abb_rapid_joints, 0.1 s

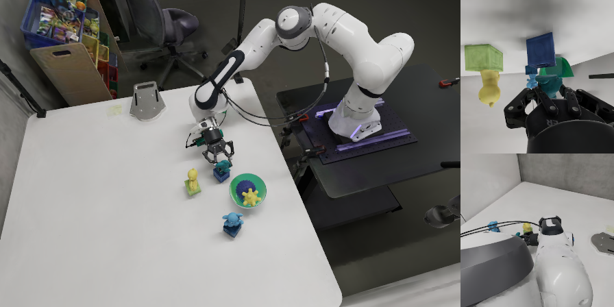R joints -60 82 48 -90 3 113 -120, 554 34 103, -15 92 -35, -99 -12 10, 48. Camera 679 550 1040, -15 -52 -84, -96 27 0
MoveAbsJ [-60.1,82.3,48.3,-89.6,2.9,113.2,-119.7], vmax, fine, tool0;
g_MoveTo 48.1;

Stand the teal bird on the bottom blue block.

MoveAbsJ [-59.0,83.7,47.9,-87.9,2.9,113.5,-120.2], vmax, fine, tool0;
g_MoveTo 9.5;
